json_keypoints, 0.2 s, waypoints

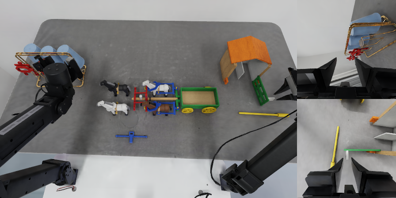R 331 -535 80, 1 37 -93, 99 9 5, 23. L 371 387 205, 72 65 -24, -22 -12 -97, 54. Camera 3 -16 717, 43 3 -90, 3 -100 -2
{"right": {"points": [329.5, -579.5, 191.5, 309.8, -536.5, 79.1, 352.7, -532.6, 81.4]}, "left": {"points": [285.4, 308.0, 234.1, 363.2, 382.1, 169.0, 379.4, 391.0, 240.9]}}

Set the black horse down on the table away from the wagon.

{"right": {"points": [329.5, -579.5, 191.3, 309.7, -536.5, 78.9, 352.7, -532.5, 81.2]}, "left": {"points": [282.6, 289.4, 264.0, 353.9, 349.9, 180.8, 382.1, 362.9, 245.1]}}
